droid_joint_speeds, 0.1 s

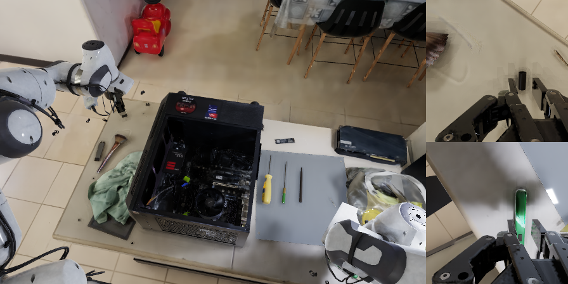R joints -14 -13 -10 -172 -6 153 96, 266 -421 67, -8 4 -100, 88 -46 -9, 25. L joints 33 50 -27 -87 27 130 50, 692 440 30, 0 0 -100, 83 56 0, 25. Camera 56 -62 966, 51 10 -85, 19 -98 0

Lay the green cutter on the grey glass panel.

[0.03, 0.24, -0.01, 0.01, 0.07, 0.22, -0.05, 0.71, -0.01, 0.05, 0.02, 0.02, 0.02, 0.03, -0.01, 0.71]
